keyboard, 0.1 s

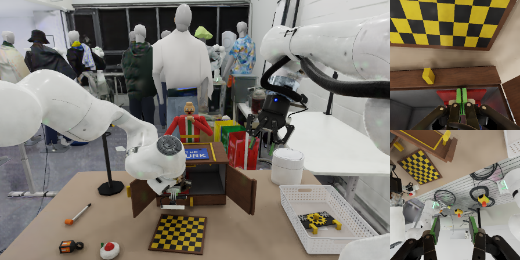R 194 299 678, -35 87 -35, 84 13 -52, 55. L -82 549 841, -2 82 57, -100 0 -4, 0. Camera 623, 0 33 94, 100 1 0

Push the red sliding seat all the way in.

L> r1 s3 x1
